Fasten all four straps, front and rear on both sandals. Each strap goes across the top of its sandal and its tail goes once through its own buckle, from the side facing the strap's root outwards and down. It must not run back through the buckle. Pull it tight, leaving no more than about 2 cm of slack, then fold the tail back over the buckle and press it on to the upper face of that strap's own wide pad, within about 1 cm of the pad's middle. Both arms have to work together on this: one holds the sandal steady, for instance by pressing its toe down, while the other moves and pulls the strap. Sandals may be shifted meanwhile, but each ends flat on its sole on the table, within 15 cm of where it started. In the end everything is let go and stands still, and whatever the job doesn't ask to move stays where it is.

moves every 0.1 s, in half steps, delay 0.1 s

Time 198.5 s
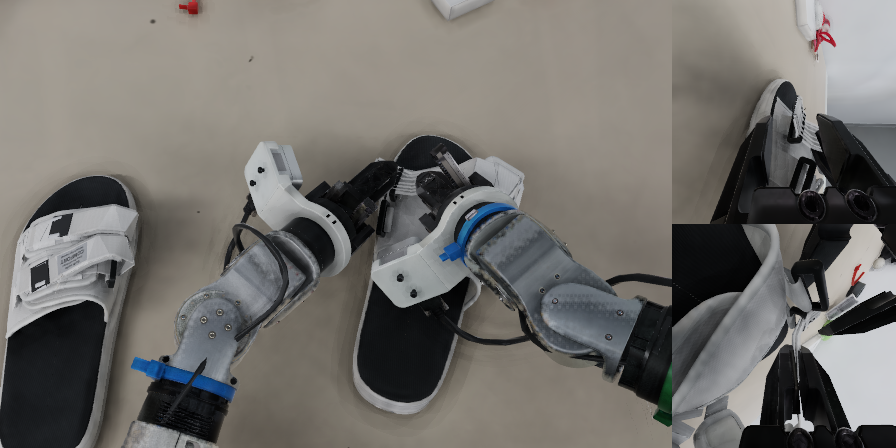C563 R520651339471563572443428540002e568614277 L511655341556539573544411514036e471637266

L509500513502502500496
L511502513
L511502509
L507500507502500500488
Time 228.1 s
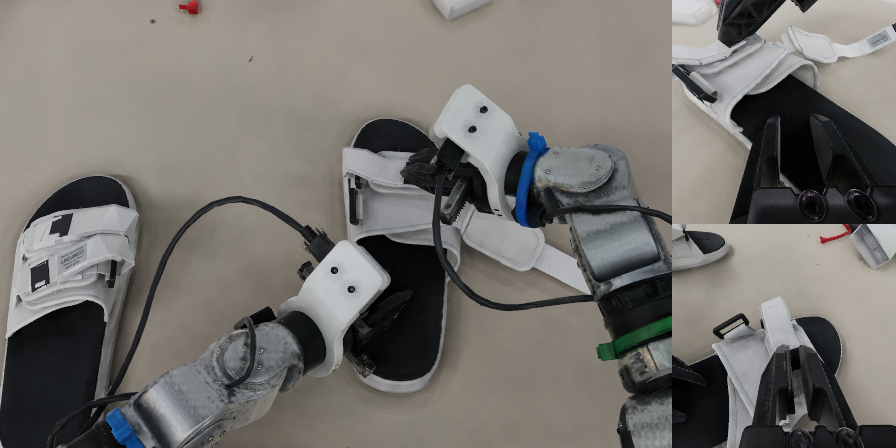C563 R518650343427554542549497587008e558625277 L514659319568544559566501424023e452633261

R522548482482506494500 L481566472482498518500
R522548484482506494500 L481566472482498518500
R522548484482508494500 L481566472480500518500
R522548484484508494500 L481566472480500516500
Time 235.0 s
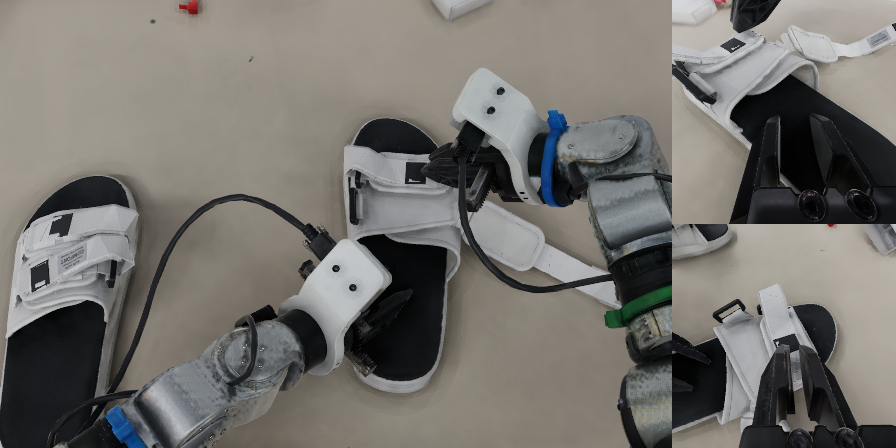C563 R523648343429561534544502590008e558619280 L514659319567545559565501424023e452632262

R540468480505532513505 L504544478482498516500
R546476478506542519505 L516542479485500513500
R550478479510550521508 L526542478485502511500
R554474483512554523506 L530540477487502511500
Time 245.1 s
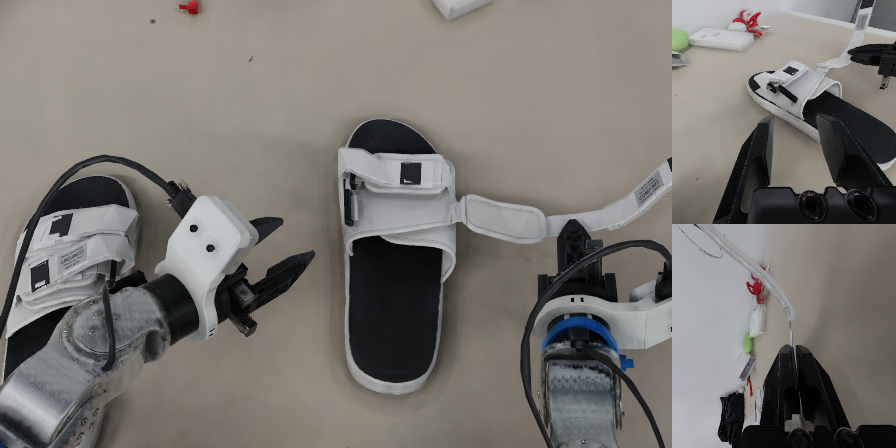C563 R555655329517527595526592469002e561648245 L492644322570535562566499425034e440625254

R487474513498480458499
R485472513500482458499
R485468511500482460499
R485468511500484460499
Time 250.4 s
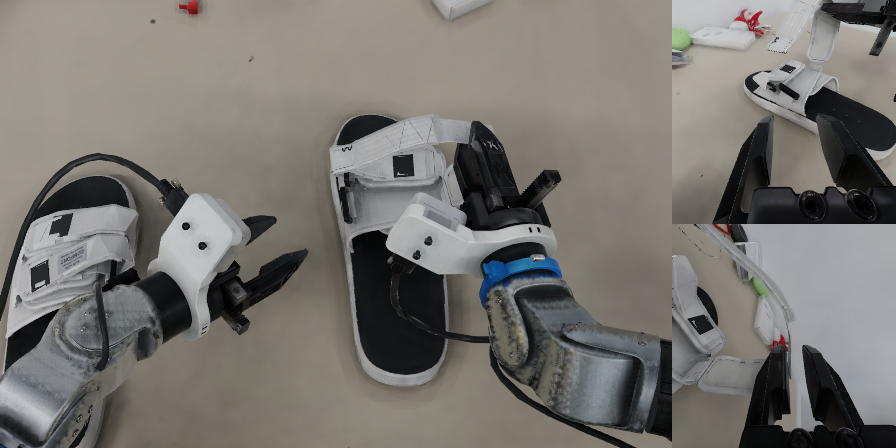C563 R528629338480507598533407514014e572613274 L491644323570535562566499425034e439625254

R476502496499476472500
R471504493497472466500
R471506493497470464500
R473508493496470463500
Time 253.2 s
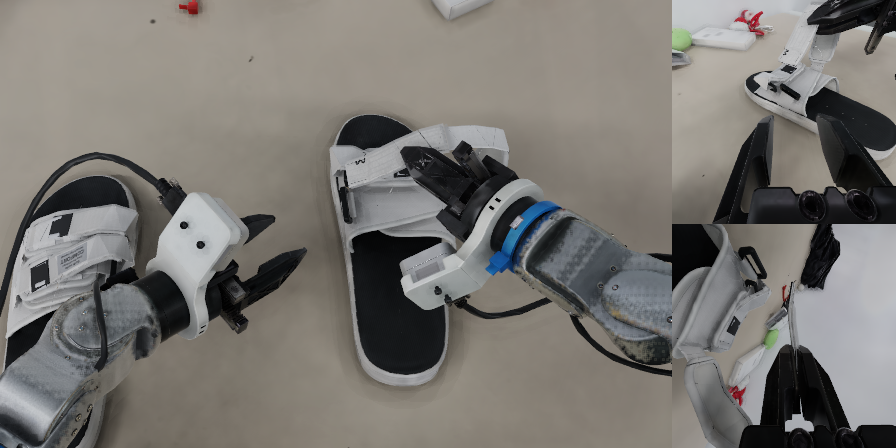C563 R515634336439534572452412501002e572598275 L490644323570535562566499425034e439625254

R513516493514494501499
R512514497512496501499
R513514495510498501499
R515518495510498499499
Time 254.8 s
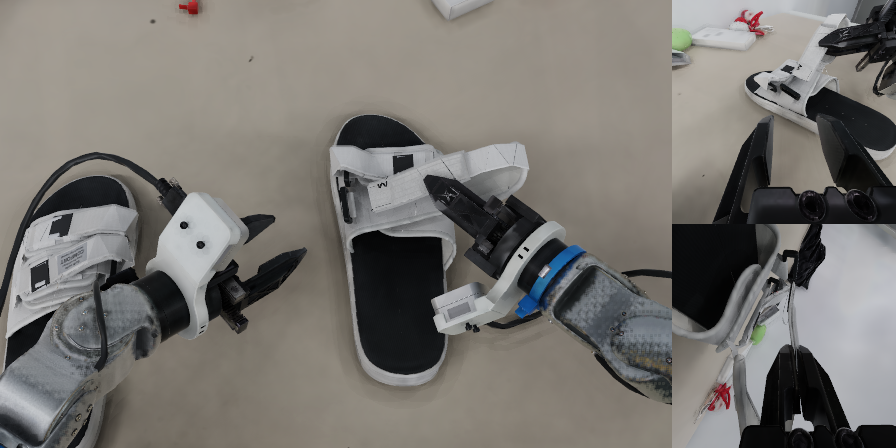C563 R520641333434518573455413480002e574605274 L490644323570535562566499425034e439625254

hold
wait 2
R492498497507502493499
R486496497513506485499
R482496496516506481499
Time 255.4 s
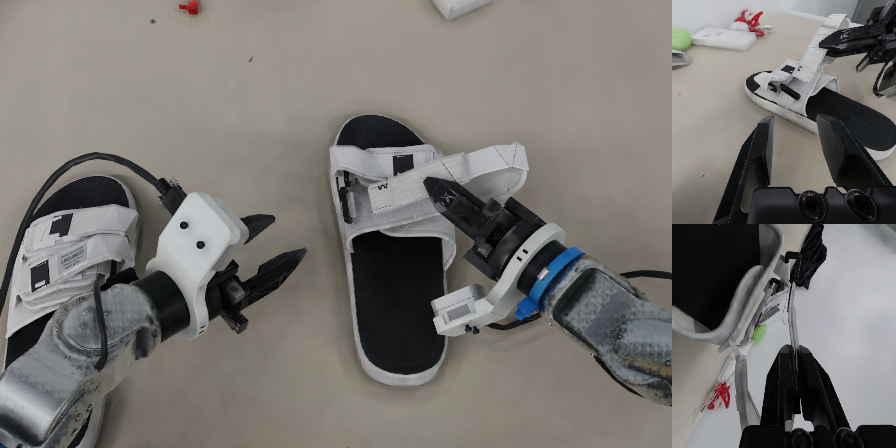C563 R520642333435519573452415479002e574606274 L490644323570535562566499425034e439625254

R480492496516506483499
R484490498515504485499
R484488498515504485499
R484488498515504485499
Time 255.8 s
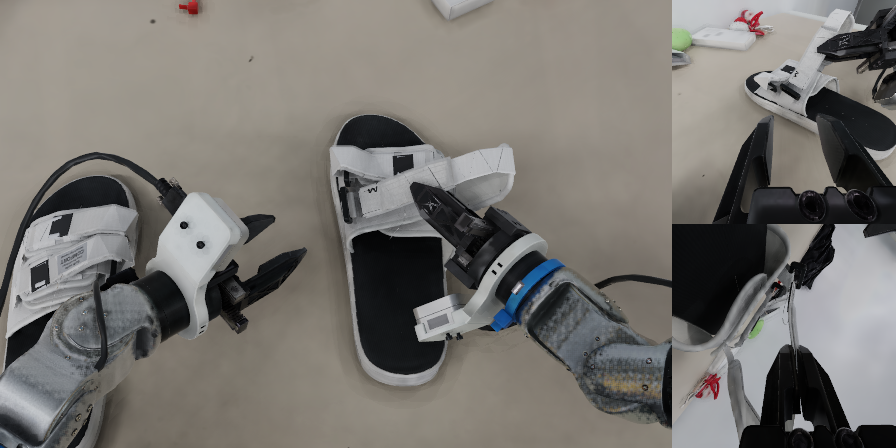C563 R517642332439519577443422474002e572606275 L490644323570535562566499425034e439625254

R484488498515504487499
R490490501509502493499
R496492502506500497499
R498492502
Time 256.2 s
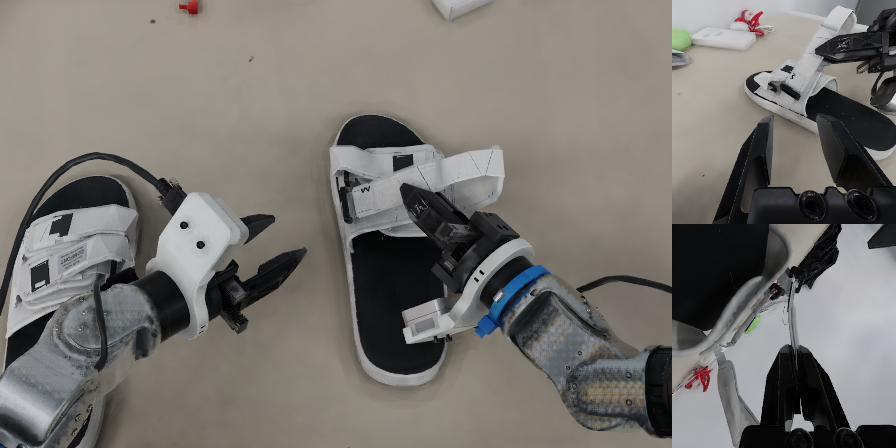C563 R515642331442518579438427471002e571607276 L490644323570535562566499425034e439625254

R498492502
R498494502
R498494502
R498496502
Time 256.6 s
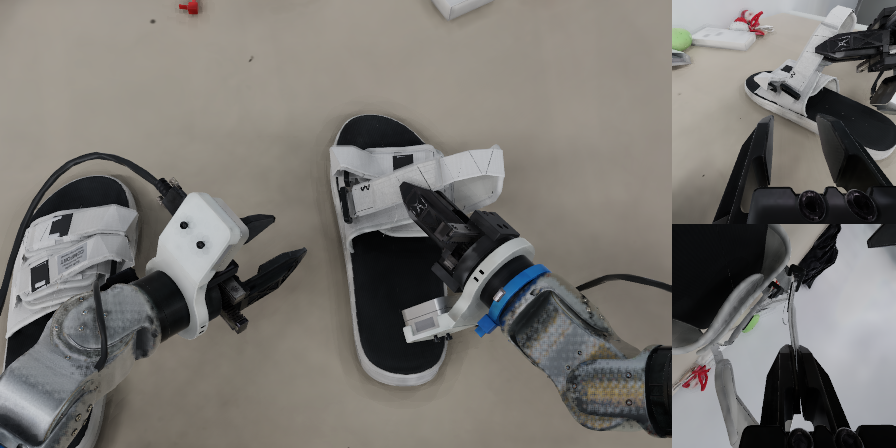C563 R515641331442518579438428470002e571607276 L490644323570535562566499425034e439625254

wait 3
R498498500
R498498498
R494500499
R492502499
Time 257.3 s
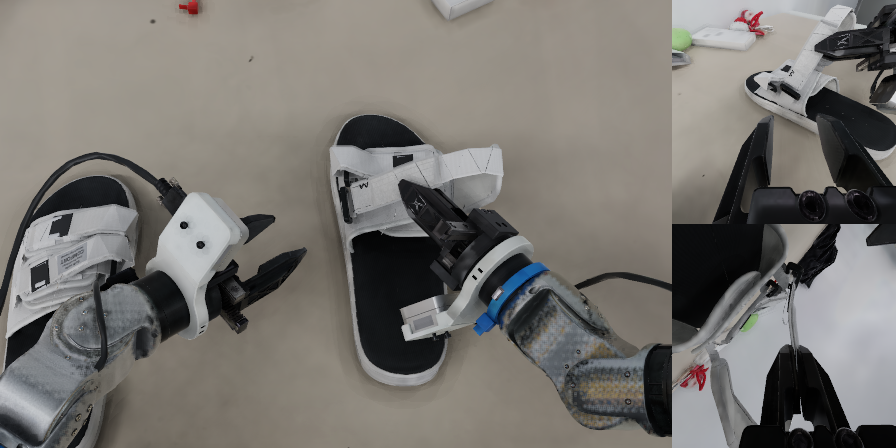C563 R515641332441517579438428470002e570607277 L490644323570535562566499425034e439625254

R490506499
R490506501
R490508501
R492512501
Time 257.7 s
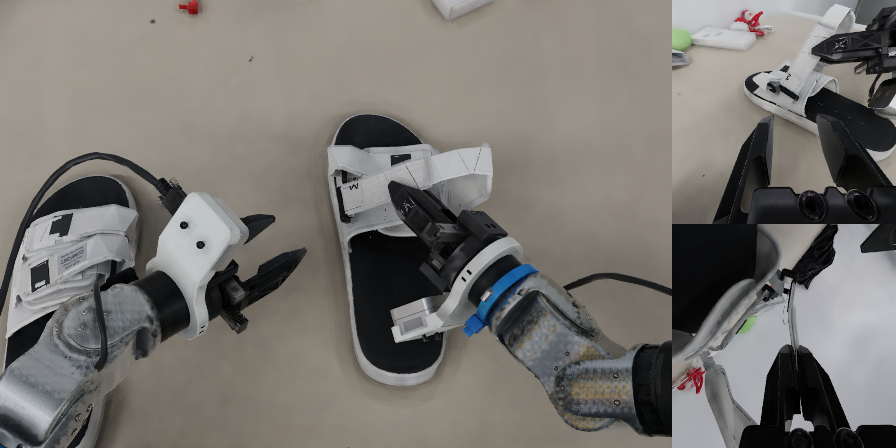C563 R512641331441517579438428469002e569607277 L490644323570535562566499425034e439625254

R490514499
R490514499
R494512497
R498510498
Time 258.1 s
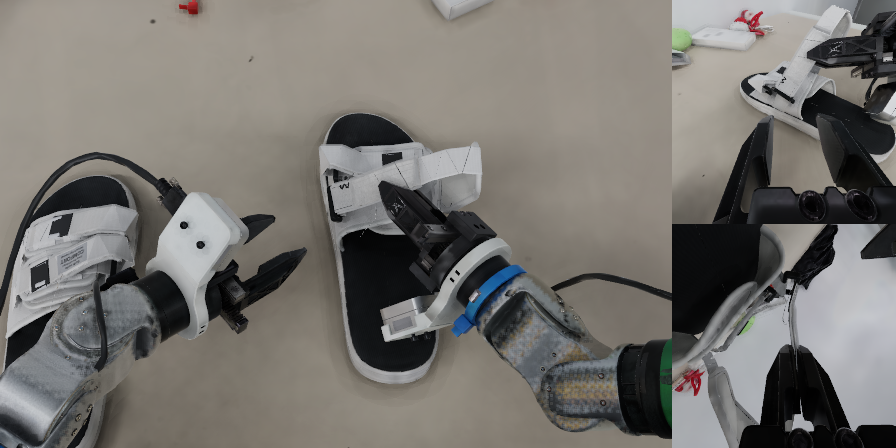C563 R511641332441516579438428468002e567608278 L490644323570535562566499425034e439625254

R500512498
R500512498
R500512498
R500512496
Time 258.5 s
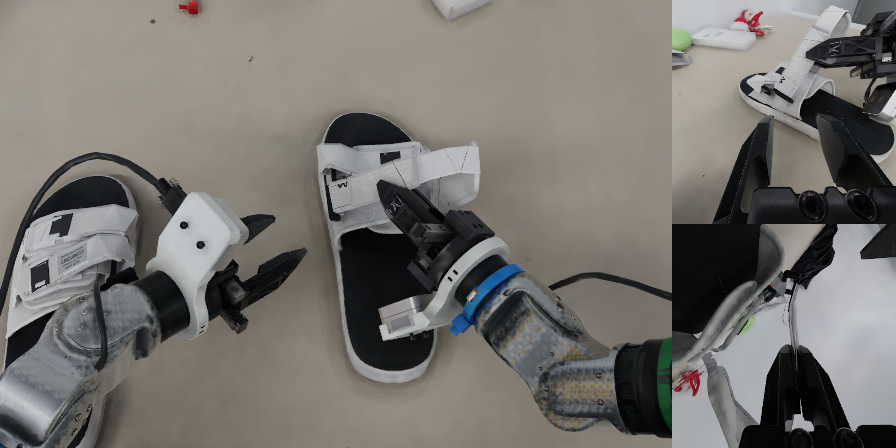C563 R510641332441515579438428468002e567608278 L490644323570535562566499425034e439625254

R500510496
R500510496
R504506498 L492498501
R508502499 L486496503
R510500499494500501499 L482494504
R510496501 L485494505
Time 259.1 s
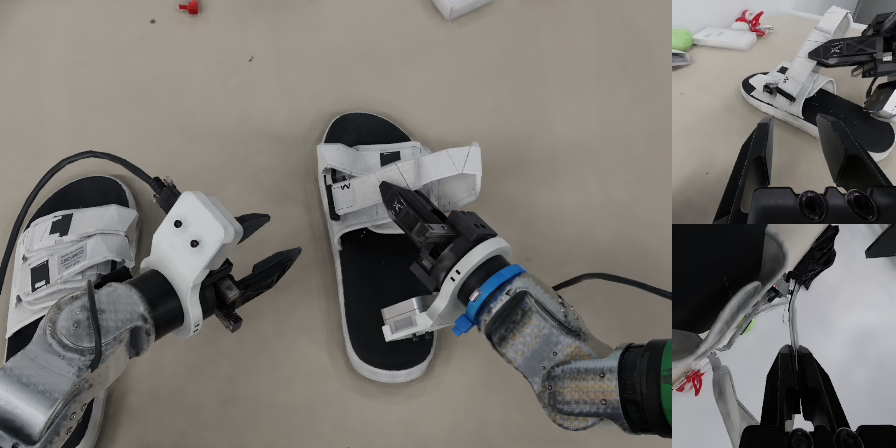C563 R511642332441517579438428469002e568608278 L489644323570535562566500425034e439624253

R510492503497498506514 L492496503
R512488503497496510500 L496498502
R512488503497496512500
R510494503497498510495
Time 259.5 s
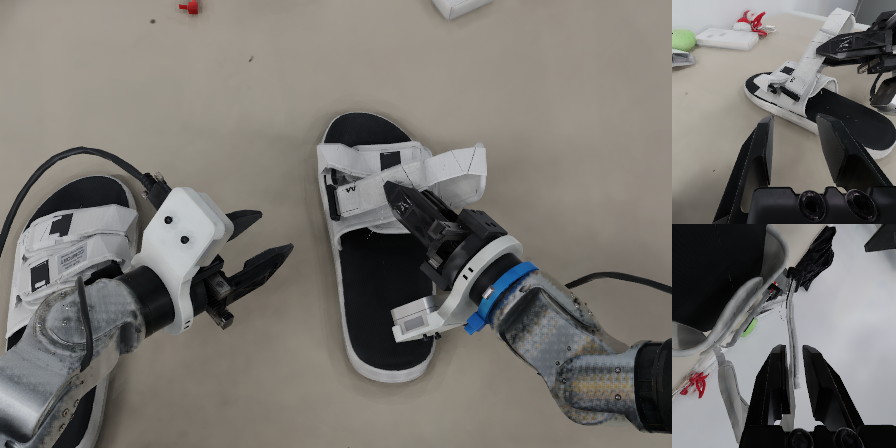C563 R513641332439517578440425470014e570607277 L488643323570535562566500425034e439624253

R508498503497498508495
R506498503496494502500
R506498503492490497500
R502498502485482492500
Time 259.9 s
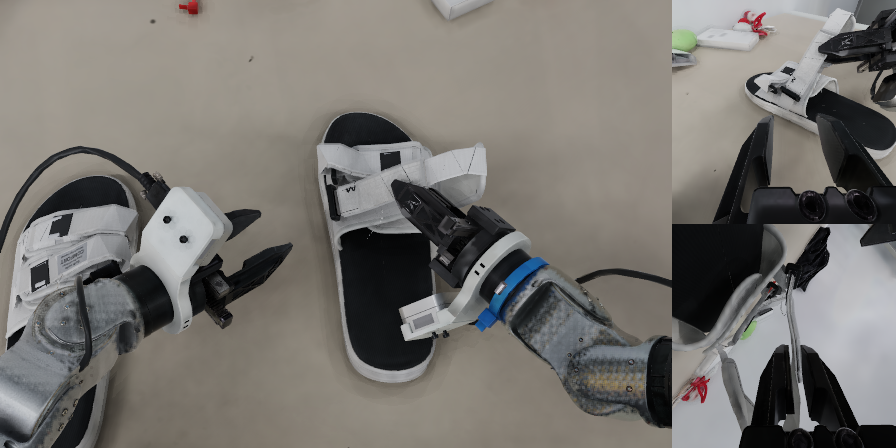C563 R514641332436517575443423470009e571606276 L488643323570535562566500425034e439624253

R502502500479474490500
R502506498475472488500
R504508496475472488500
R504506498481480492500
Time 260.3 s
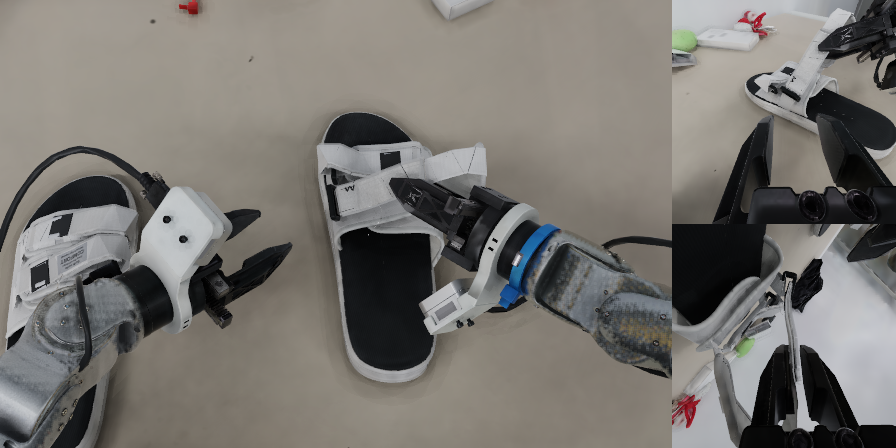C563 R513641331427529562443424468009e571601276 L487643323570535562566500425034e439624253

R506504501486486495500
R502500500492494499500
R504496502
R504494504
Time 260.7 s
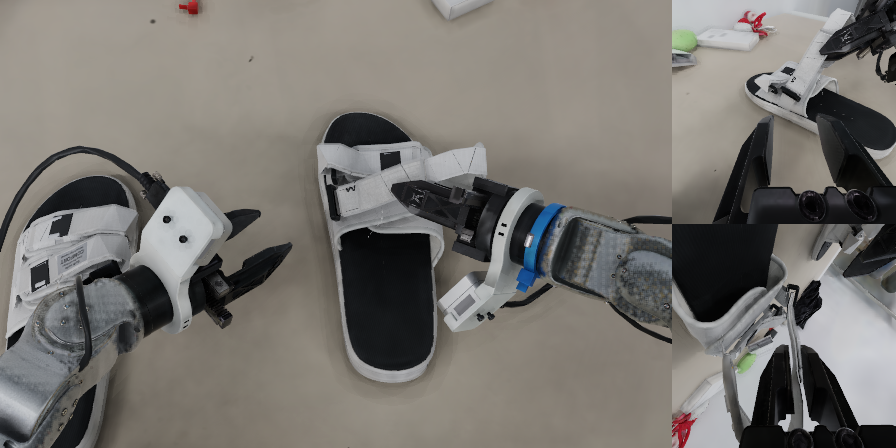C563 R514642331423537553442424469009e570599277 L487643323570535562566500425034e439624253

R504494504
R503492506
R504494504502502502491
R504496504502502502491
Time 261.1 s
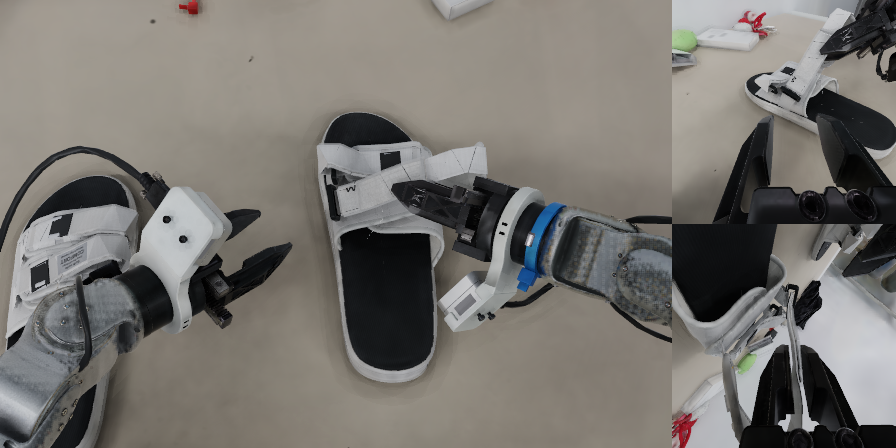C563 R514641331423537552443424469007e570599277 L487643323570535562566500425034e439624253

hold
hold
hold
hold
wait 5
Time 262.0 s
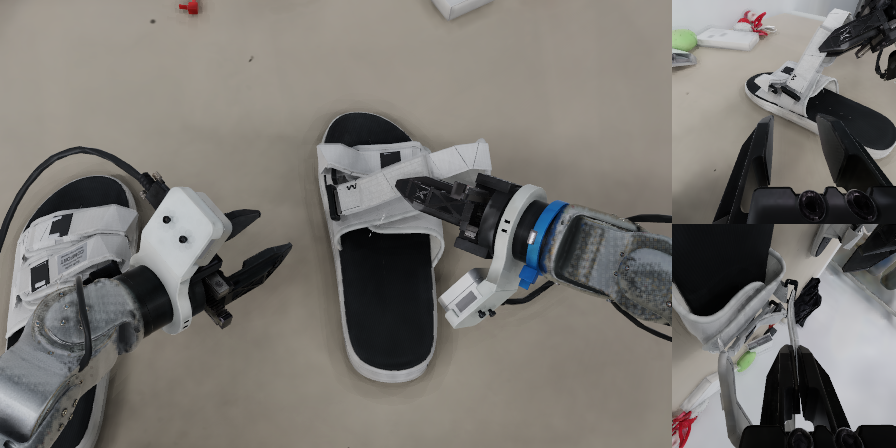C563 R514641331423536553443424469002e570599277 L487643323570535562566500425034e439624253

hold
R498500500504498500499
R500500500508496501499
R498500500512492499499
R496500500514492499499
R494502499510494501499
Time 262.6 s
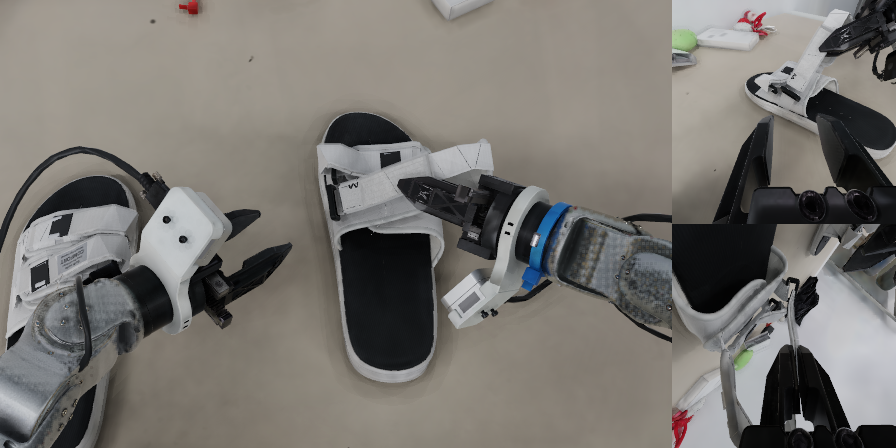C563 R515641332422533553444425465002e570600277 L487643323570535562566500425034e439624253

R492504499508496501499
R488504499
R484504498
R482506498
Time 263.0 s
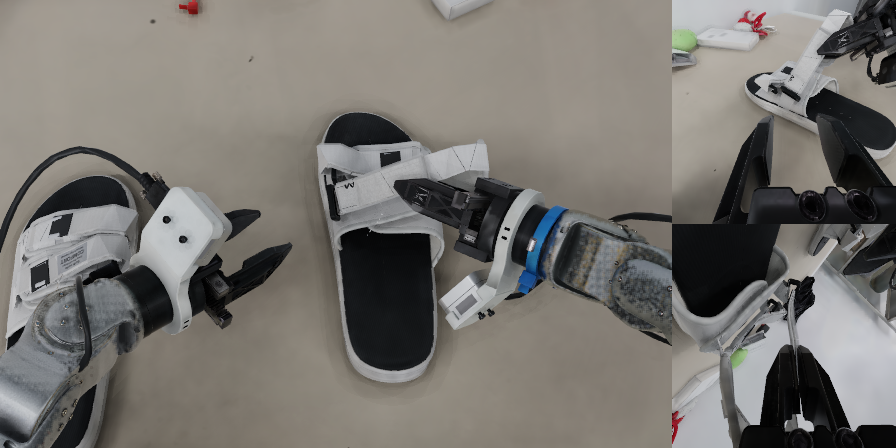C563 R514642332421530553445426461002e569601277 L487643323570535562566500425034e439624253

R482506498
R484506498
R484504498
R488504499
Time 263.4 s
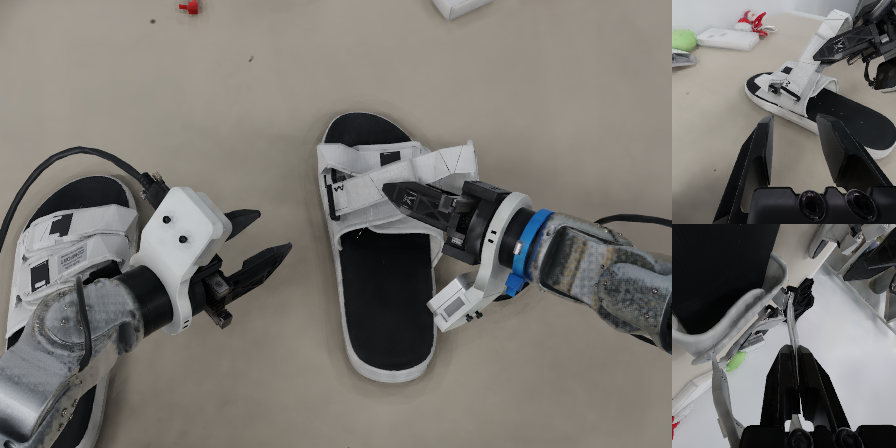C563 R511643331421530553445426461002e568602278 L487643323570535562566500425034e439624253

R492502499
R494500497
R494500497
R494500497
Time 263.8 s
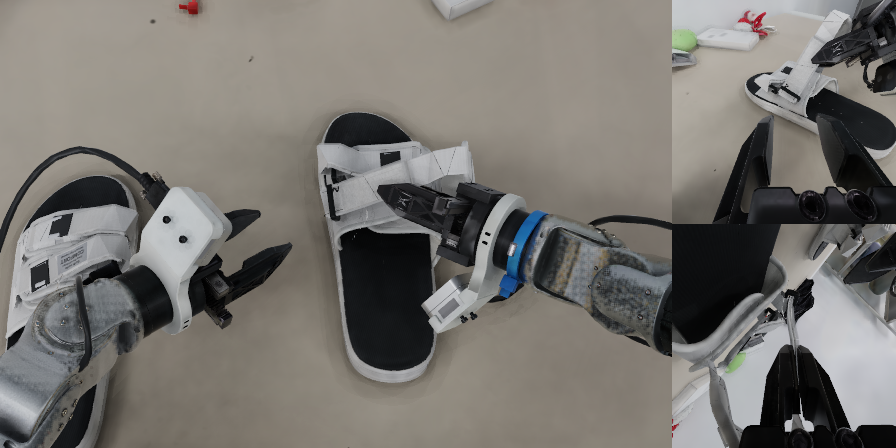C563 R511643331421530553445426461002e568603278 L487643323570535562566500425034e439624253

R496498498
R496498498
R496500498
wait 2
R494504501 L502502500493486487500
R490508501498500500499 L504504502486472477500
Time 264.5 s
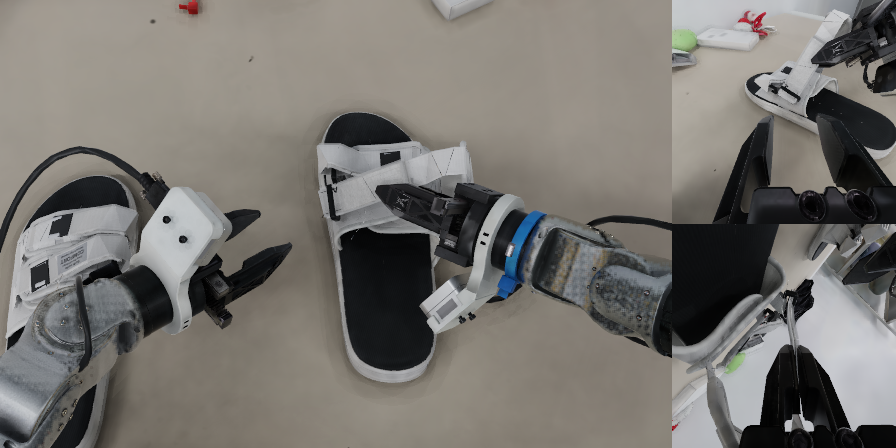C563 R510643331421530553446426460002e568603278 L487644323570535563567499426034e439624253

R488510503494504499499 L508502503481464468500
R491512505494506499499 L512498503481464466500
R490514503492506501499 L510500501481462466500
R490514503490506501499 L510500501481462466500
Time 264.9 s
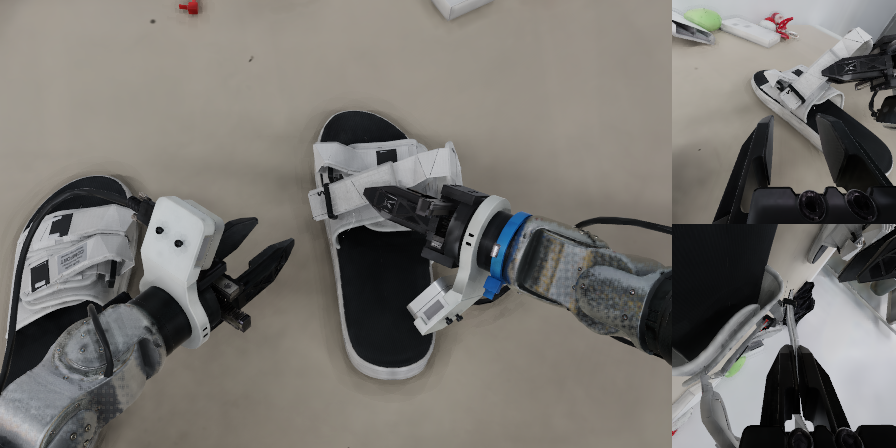C563 R507645331421531553445425462002e566603279 L487646324560531574580479444034e440629250

R491514505488510501499 L510500501481464466500
R491514505486512501499 L510498503483464466500
R494510501490508501499 L510500503483462466500
R498506500494504501499 L510500501483462466500
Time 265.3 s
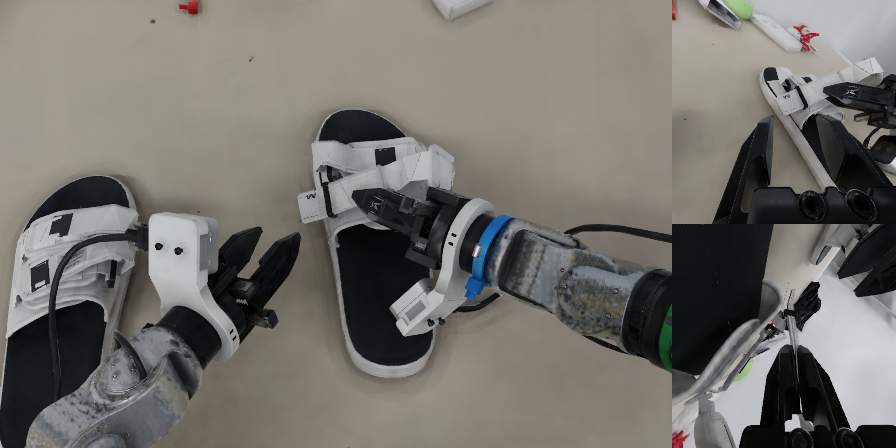C563 R505646332423534554444423469002e565604280 L488647324547530583584456469034e444635248

L508500499481462466500
L508502499481464466500
L510502499481464466500
L510504499483462466500
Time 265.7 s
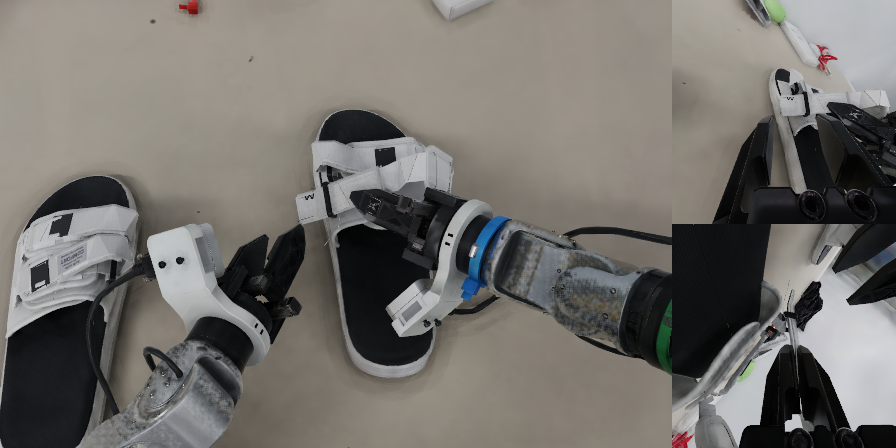C563 R505647332424535554444423471002e565604280 L489649324531532590577437496034e451642247

L510504497483462468500
L510504497483464468500
L508502499483464470500
L510504497481464468500
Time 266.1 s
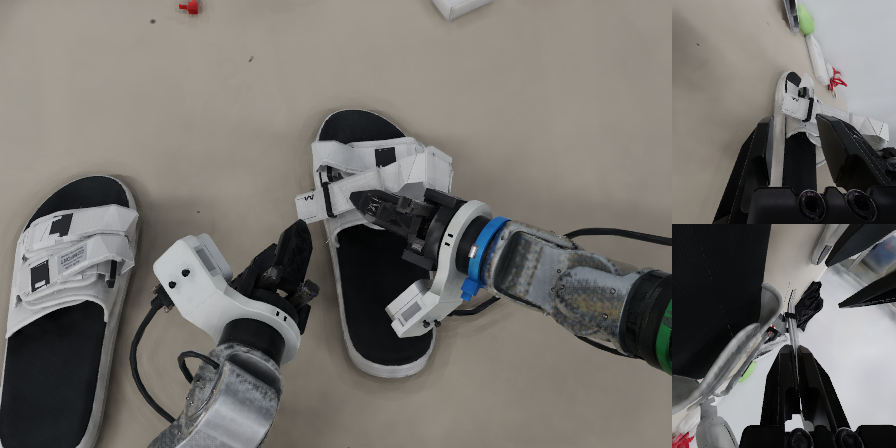C563 R505647332424535554444422471002e565605280 L490650323516538591560423521034e460647247

L508504497488476483500
L508500497497492494500
L510496497
L516496498
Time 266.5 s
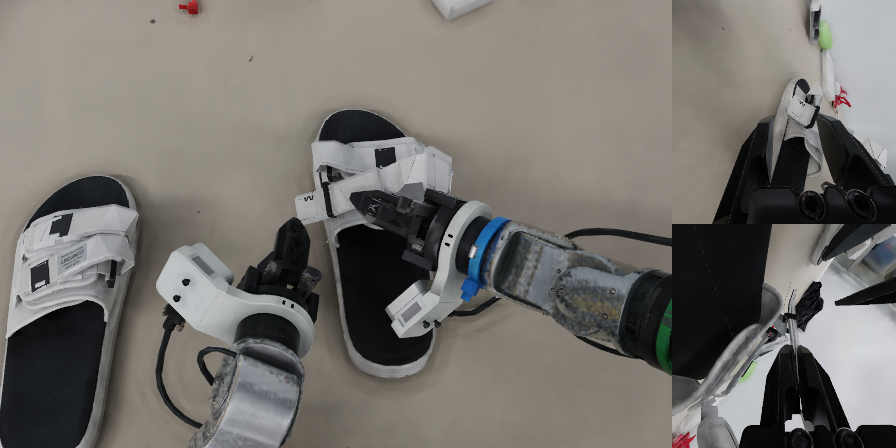C563 R505647332424535554444422471002e565605280 L490651323507543590546419535034e466649247

L517496496
L517496496
L514496497
L508494497
L506496499
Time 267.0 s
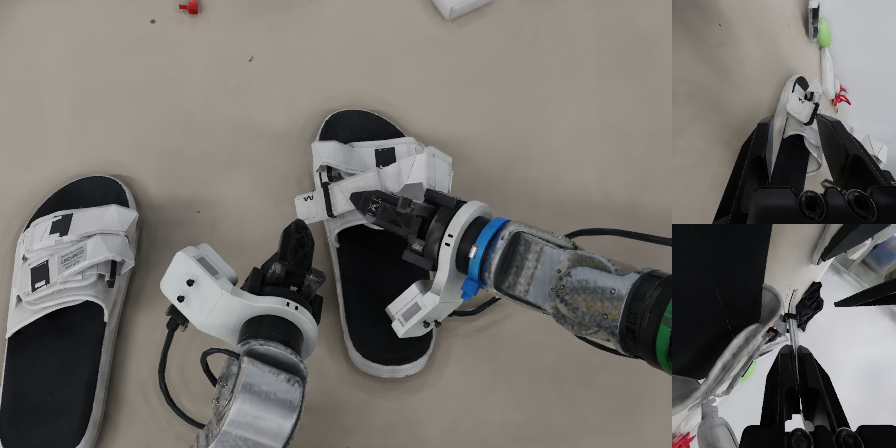C563 R505647332424535554444422471002e565605280 L491651323508543590547419534034e466649247

L504496498
hold
hold
L505506509505492488500
L508512517510486475500
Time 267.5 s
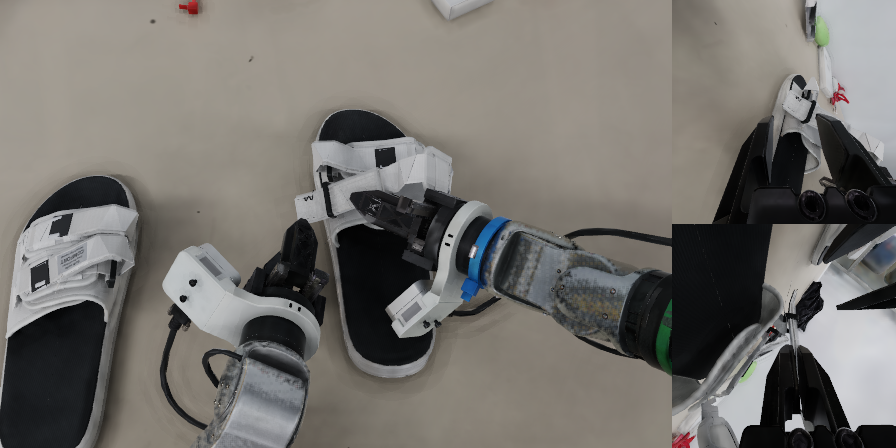C563 R505647332424535554444422471002e565605280 L492650323509542591547418533034e467649247

L508520523513482469500
L504522524513482471500
L501520526510486477500
L499520526508490483500
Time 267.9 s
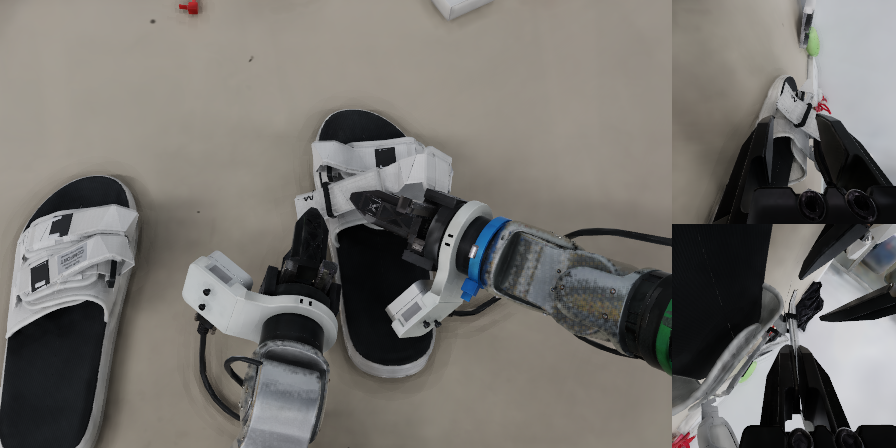C563 R505647332424535554444422471002e565605280 L495653327508533594528409529034e474650246

L498514518505494490500
L502512516501496494500
L502508516
L504508518
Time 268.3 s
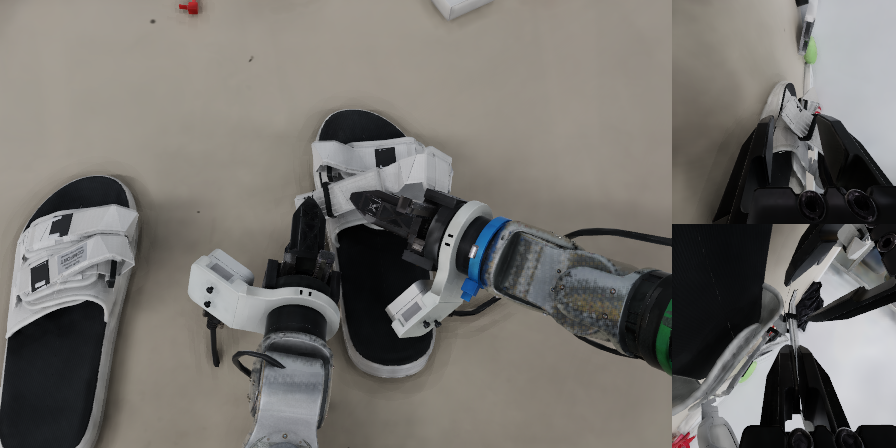C563 R505647332424535554444422471002e565605280 L495655331505529596522406527034e476650247

L503510514
L505510513
L505508513
L505506513
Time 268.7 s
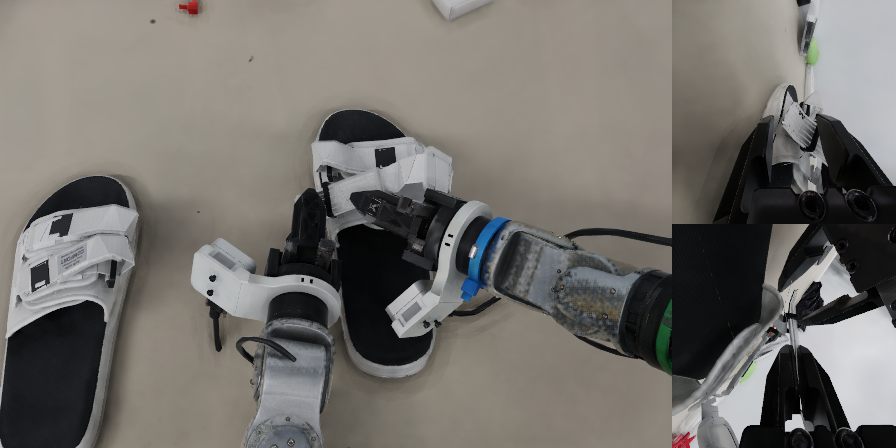C563 R505647332424535554444422471002e565605280 L495656333505529595522406528034e477649249

L503506508500502498487
L503504506500502498487
L506502503500502498482
L504502502500500500488
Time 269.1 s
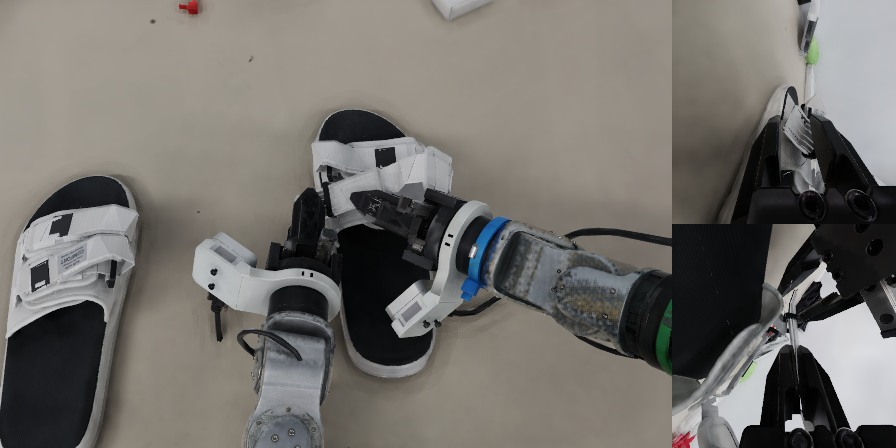C563 R505647332424535555444422471002e565605280 L495657335505529595522406528019e477648250

L504500500500502500494
L506500501
L506500501
hold
